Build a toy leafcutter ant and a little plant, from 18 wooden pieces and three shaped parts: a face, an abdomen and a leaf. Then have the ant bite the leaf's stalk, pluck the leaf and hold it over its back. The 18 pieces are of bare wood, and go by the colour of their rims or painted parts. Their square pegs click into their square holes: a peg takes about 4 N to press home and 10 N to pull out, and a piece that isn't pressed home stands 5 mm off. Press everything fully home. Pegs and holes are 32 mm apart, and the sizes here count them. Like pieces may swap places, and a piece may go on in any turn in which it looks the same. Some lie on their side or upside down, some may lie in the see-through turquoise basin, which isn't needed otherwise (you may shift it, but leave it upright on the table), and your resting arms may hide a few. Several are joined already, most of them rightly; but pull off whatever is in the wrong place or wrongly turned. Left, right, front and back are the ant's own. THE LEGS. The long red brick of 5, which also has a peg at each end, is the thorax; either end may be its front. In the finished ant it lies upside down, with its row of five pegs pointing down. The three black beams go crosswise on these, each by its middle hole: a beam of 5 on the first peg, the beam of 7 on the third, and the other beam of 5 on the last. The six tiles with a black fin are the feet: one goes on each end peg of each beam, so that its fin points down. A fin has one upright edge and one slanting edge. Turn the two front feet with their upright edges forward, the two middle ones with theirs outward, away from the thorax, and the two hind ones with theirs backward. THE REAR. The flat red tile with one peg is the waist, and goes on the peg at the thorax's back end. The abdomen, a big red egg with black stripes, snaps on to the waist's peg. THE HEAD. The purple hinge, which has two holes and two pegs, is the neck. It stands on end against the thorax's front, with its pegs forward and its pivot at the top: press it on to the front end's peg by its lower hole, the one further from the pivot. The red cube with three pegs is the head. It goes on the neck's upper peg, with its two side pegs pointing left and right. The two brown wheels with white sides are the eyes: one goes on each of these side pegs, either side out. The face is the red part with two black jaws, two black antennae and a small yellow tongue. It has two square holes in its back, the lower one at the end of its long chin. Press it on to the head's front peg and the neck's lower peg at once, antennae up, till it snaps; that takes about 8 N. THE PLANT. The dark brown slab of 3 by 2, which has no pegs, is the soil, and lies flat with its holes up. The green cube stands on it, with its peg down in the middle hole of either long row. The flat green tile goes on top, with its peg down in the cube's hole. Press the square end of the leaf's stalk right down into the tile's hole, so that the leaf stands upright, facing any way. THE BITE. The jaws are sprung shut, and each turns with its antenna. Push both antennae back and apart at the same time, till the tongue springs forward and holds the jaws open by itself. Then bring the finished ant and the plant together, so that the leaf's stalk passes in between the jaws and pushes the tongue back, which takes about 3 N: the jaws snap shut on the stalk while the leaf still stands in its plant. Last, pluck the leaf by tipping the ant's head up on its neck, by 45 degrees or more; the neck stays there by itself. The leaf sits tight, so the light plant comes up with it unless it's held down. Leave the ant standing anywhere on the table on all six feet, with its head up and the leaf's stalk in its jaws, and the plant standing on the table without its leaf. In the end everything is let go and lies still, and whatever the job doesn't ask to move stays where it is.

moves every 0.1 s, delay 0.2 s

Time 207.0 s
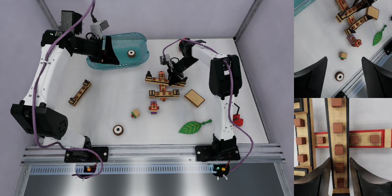C562 R531707385431570479494523597031 L468647373565565539574455451063

R497500501
R497500501
R498500502
R499500503
R499500504
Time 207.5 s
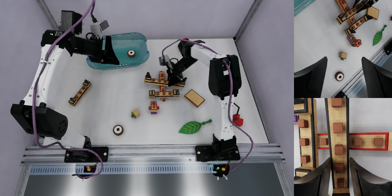C562 R530707384432570478493524597031 L468647373565565539574455451063

R499500504
R499500504
R499500504
R499500504
R499501503
R500502502
R500503500
R501502500
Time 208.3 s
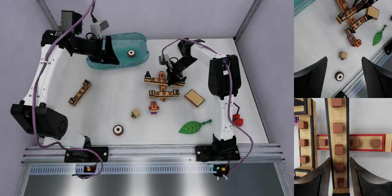C562 R530707385431569478492523597031 L468647373565565539574455451063

hold
hold
R500502501
R500502501
R501502501
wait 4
R499501500
R498502499499499500490
R498501499
R498501499
R498500497
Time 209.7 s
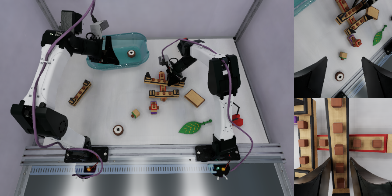C562 R529707385431569477492524597031 L468647373565565539574455451063

R497499496
R496500496499499500490
R496500495
R496500495
R497501495
R497502495
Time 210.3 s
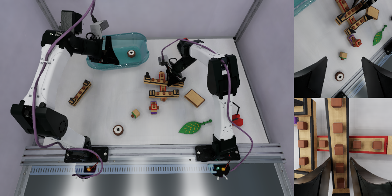C562 R529708385431569476491525597031 L468647373565565539574455451063

R498504496499499500490
R498504496
R498504496
R498503496
R498503496
R498503496
R498502496
R498503496
R498503496
R498502496
R498503496
R498503496
R498503496
R498503496
R498502496
R498503496
R499502496
R500503497
R500502497
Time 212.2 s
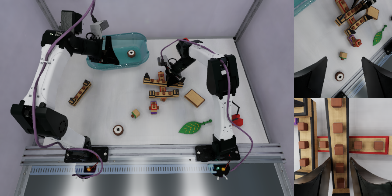C562 R528708384431568476490525596031 L468647373565565539574455451063

R500502497
R500502497
R500502497
R500503497
R500502497
R500503497
R500502497
R500502497502500497490
R499502498505500495490
R500503497508500491490
R501503498512500487490
R503504498513500483490
R506506499514501481490
R510508499513503480490
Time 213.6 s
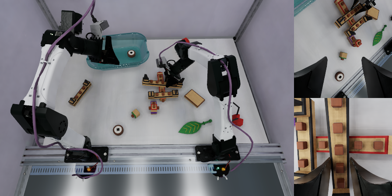C562 R526708383434573479488517598031 L468647373565565539574455451063

R513510500513504480490
R516513498510504480490
R518517497508505480490
R521522494503505481490
R524526492500505482490
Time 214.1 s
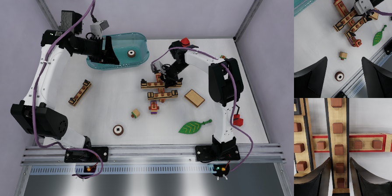C562 R525709382445583490489504599031 L468647373565565539574455451063

R525528490497505483490
R526529488496505484490
R527531487494504484490
R529533486493505483490
R530535484492505482490
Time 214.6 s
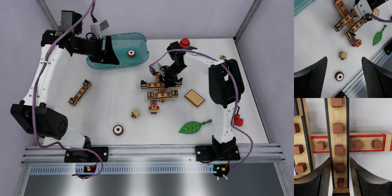C562 R525709382447584493489502599031 L468647373565565539574455451063

R532537483491505482490
R533539483491505481490
R533539483491505481490
R533539483491505481490
R532539483491504481490
R533539483491505481490
R533538483491505481490
R532539483491505481490
R532538483491505481490
R533539483491505481490
R533539483491505481490
R533539483491505481490
R524529487493503486490
R516520492495502491490
R509511496497501495490
R501502501500500499490
R502502501500500499521
R502503500499501499521
R503503499499501499518
R503503501
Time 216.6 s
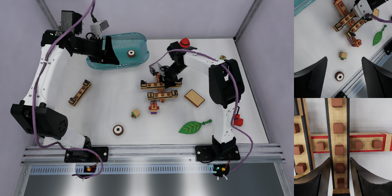C562 R525709382447584492489502599050 L468647373565565539574455451063

R504502502
R504502502
R504502502
R504502502
R505502502
R505502502
R504502502
R504502502
R504502502
R505502502
R504502502
R504502502
R504502502
R504502502
R504502502
R504502502
R504502502
R504502502
R503502502
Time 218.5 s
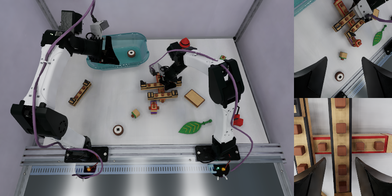C562 R525709381446584491489503599051 L468647373565565539574455451063

R503501501
R501501501
hold
hold
R504489502501500500500
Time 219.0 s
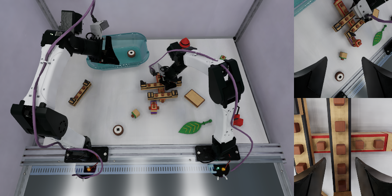C562 R526710382448585492489502599051 L468647373565565539574455451063

R507477503
R509465504503500501500
R509453507505500502500
R513439511505499500500
R516426511503498499500
R511441508502498498500
R507468498499498498500
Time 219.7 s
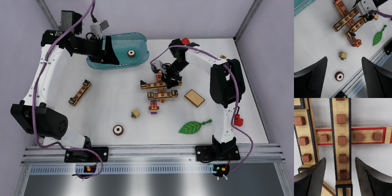C562 R528700384449585492490504599051 L468647373565565539574455451063

R506499487495498496500
R504508487495498496500
R501510492497498497500
R500511494497498497500
R499512495497498498500
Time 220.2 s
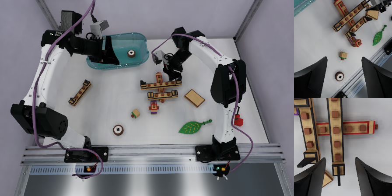C562 R530692385450586492490503599051 L468647373565565539574455451063

R497512495497498498500
R497509495498498499500
R498506496
R498503497
R498502499
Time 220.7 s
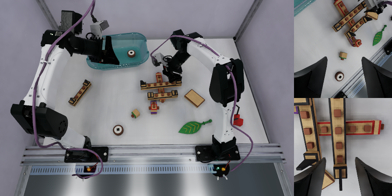C562 R530695384452587489489507599051 L468647373565565539574455451063

R498501499
R498501499
R498501499
R498501499
R498501499
R498501500
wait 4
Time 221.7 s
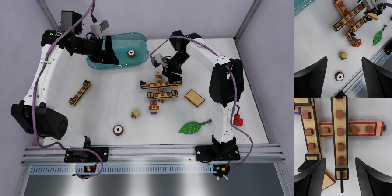C562 R530696383452587488489507599051 L468647373565565539574455451063

R496512500500500500500
R493520499499500499500
R491525498
R491522499
R492517501
R494512503
R495510504
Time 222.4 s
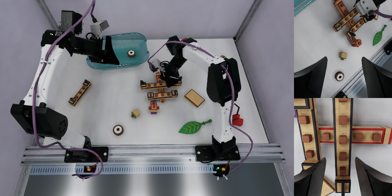C562 R527704381454588486486509599051 L468647373565565539574455451063

R496511502
R496511501
R497509501
R496508501499502500500
R496508501
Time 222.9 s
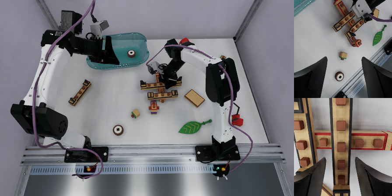C562 R526708382454588487486508599051 L468647373565565539574455451063

R497506500
R498503500
R499501500499503500500
R500500500499503500500
R500500500499503500500
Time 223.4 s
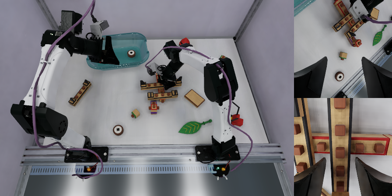C562 R525710382454587486486508599051 L468647373565565539574455451063

R500506500499503500500
R500511500498504500500
R500515500498504499500
R500514500498504500500
R500512501499504500500
R499509501499504500500
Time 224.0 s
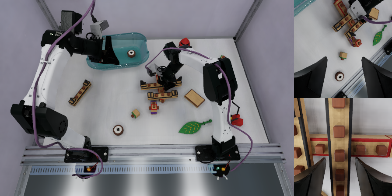C562 R525713382454588486487509599051 L468647373565565539574455451063

R499508502500504501500
R499509502499504501500
R499509501499504501500
R499507501499504501500
R499504501499503501500
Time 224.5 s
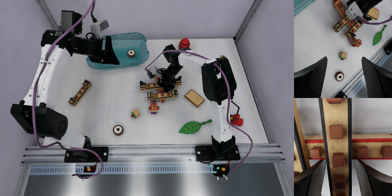C562 R525717382454588487488509599051 L468647373565565539574455451063

R499502501499503501500
R499502501499503501500
R499501501499503501500
R499502501499503501500
R499502501499503501500
R499501501499503501500
R499502501499503501500
R499501500499503500500
R500500500499503500500
R501493500499503500500
R502486500499503500500
R500478500500502496500
R498471500501502492500
R495463502503502488500
R493461502504501487500
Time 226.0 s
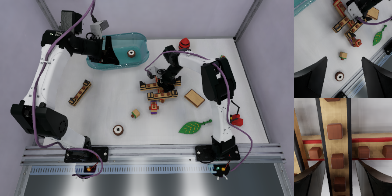C562 R525716381457589486489510599051 L468647373565565539574455451063

R494465500503502483500
R495471498503502479500
R496477497503503476500
R498481495502503474500
R502484494502503474489
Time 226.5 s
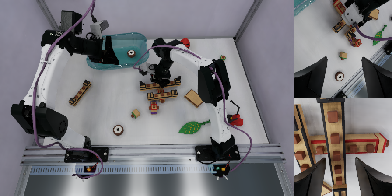C562 R518704383473596493485503599051 L468647373565565539574455451063

R504484495503504474489
R510489495502505480460
R514493495501505486460
R516494495500505492469
R513492497500505495495
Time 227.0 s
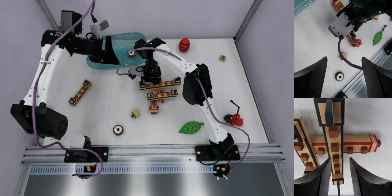C562 R513702382496600498483501599004 L468647373565565539574455451063

R511492499500505497500
R510492499500504497500
R508493499500504498500
R508493500500504498500
R507493500500504499500
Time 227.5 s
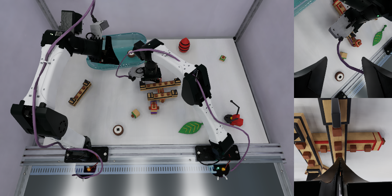C562 R515702382498600497484502599000 L468647373565565539574455451063

R507493500501504499500
R507493500501504499500
R508493500501504498500
R508492500500504498500
R507492500500504499500
R507492500500504499500
R506492501501504499500
R507492501501504499500
R507492501501504499500
R507492501501504499500
R507492501501504499500
R507492500501504499500
R507492500501504499500
R507492500500504499500
R507492500500504499500
R507492500500504499500
R507492501501504499500
R507492501501504499500
R506492501501504499500
R506492501501503499500
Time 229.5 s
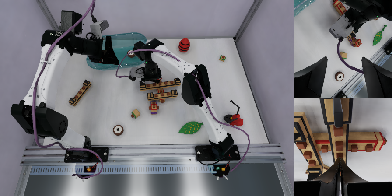C562 R515702381499600497484503599000 L468647373565565539574455451063

R506492501501503499500
R506492502501503499500
R505492502501503500500
R505492502501503500500
R504492502501503500500
R505492502501503500500
R505492502501503500500
R505492502501503500500
R505492502501503500500
R505492502501503500500
R504493503
R503493502
R500493502
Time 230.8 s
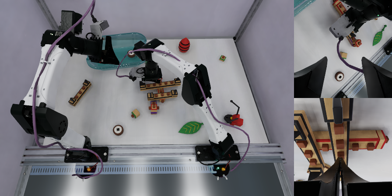C562 R516702381500600496487504599000 L468647373565565539574455451063

R499494501
R499494501
R499494501
R498494501
R498494501
R498494501
R498494501
R498494502
R498495502
R499495501
R499497500
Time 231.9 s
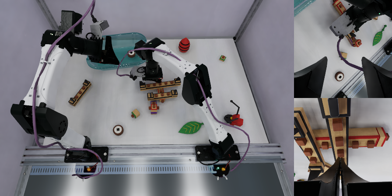C562 R517701382500600497488503599000 L468647373565565539574455451063

R500498500
R499498500
R499497500
R500498500
R499497500
R499497500
R499497500
R499497500
R499497500
R499498500
R499497500
R499497500
R499497500
R499498500
R499497500
R499498500
R499498500
R499498500
R499498500
R499498500
R499498500
R499498500
R499498500
R500498500
R500498500
R500498499
R500498499
R500498499
R500498499
R500498499
R500498499
R500498499
R500498499
R500498499
R500498499
R500498499
R503500500
R506501500501499500500
R505503500
R505504500
R501503504
R501503504502499502500
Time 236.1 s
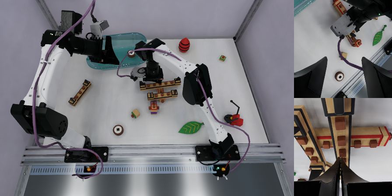C562 R518702381501600496488505599000 L468647373565565539574455451063

R500505504
R500508503
R500513501500499501500
R499519500498499501500
R499523499496499500500
